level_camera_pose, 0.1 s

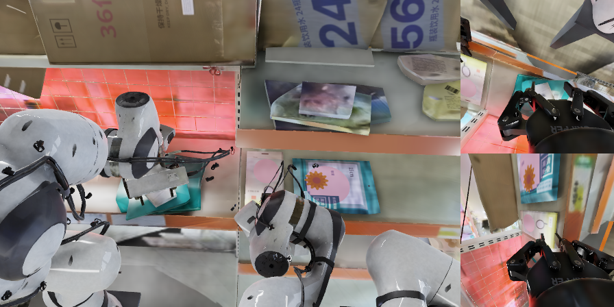R 96 1045 654, 4 62 78, -3 79 -62, 31. L -192 967 635, 2 100 -5, -94 0 -33, 74. Camera 1086, 0 78 63, 100 0 0
R524761414504562578497579438031 L452742409502600495406500467074

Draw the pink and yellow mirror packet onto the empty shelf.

R524760413504561579497579439031
